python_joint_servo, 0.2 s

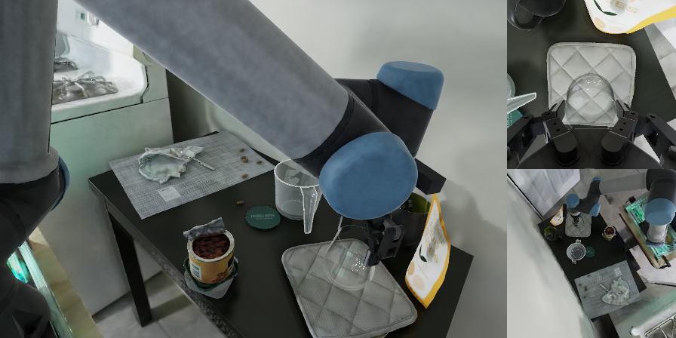R joints -225 -69 105 -126 -90 -16, 499 -307 126, 0 -1 -100, -48 -88 0, 73. Camera 100 -421 503, 61 58 -54, 71 -71 5
arm.servo_j([-3.922, -1.206, 1.834, -2.206, -1.573, -0.281])
arm.gripper.move(0.073)

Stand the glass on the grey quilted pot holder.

arm.servo_j([-3.924, -1.198, 1.838, -2.208, -1.575, -0.281])
arm.gripper.move(0.058)
